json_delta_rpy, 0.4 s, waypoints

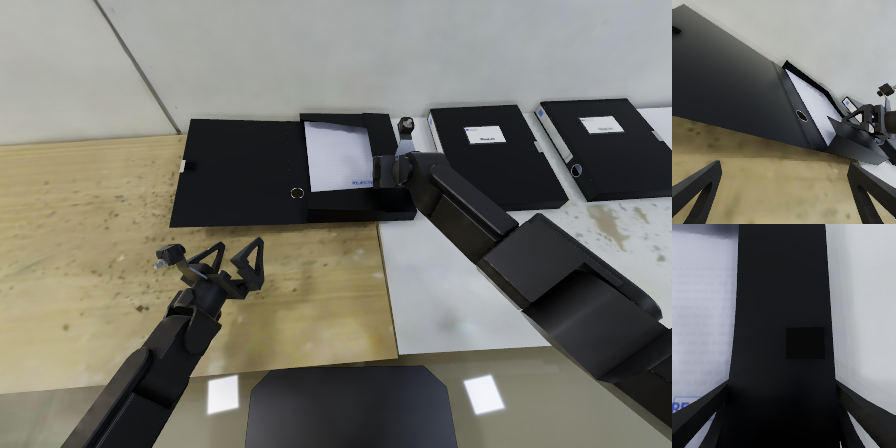R 669 -99 29, 59 18 -79, 11 -98 -14, 72. L 460 210 83, 94 -28 -18, -17 -86 48, 99. Base. Camera 216 29 575, 50 0 -86, -2 -100 -1

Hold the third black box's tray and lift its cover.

{"right": {"position": {"x": 1.9, "y": -10.7, "z": 1.5}, "rotation": {"roll": 1.6, "pitch": -0.1, "yaw": 0.3}, "grip": 0.58}, "left": {"position": {"x": 1.3, "y": 1.8, "z": -2.4}, "rotation": {"roll": 0.5, "pitch": -0.2, "yaw": 0.0}, "grip": 1.00}, "base": {"forward": 0.0, "left": 0.0, "turn_left": -0.1}}
